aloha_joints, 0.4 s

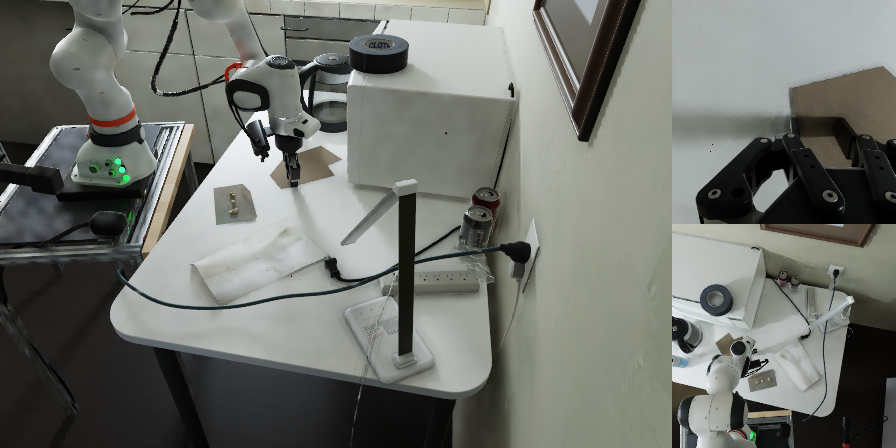R joints -5 22 -1 -145 7 168 -25, 453 -46 13, 1 4 -100, -20 98 4, 40. Camera 497 -1176 795, 5 76 -64, 100 -7 0
[-0.091, 0.377, -0.011, -2.532, 0.129, 2.932, -0.438, 0.45]

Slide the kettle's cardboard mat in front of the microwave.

[0.015, 0.341, -0.029, -2.648, 0.141, 3.000, -0.261, 0.45]
